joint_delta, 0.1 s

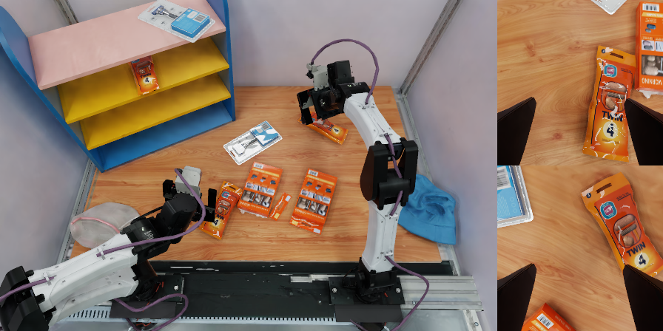R joints 9 123 111 -41 -12 -11, 521 -192 137, 54 30 -78, 43 -90 -5, 89. L joints -51 45 24 -11 -34 -19, 228 165 134, 87 -19 -45, -21 -98 0, 90. Camera -159 0 965, 51 2 -86, 1 -100 -2

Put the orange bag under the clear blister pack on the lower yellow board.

R472569584480429388501 L422489443494455452501
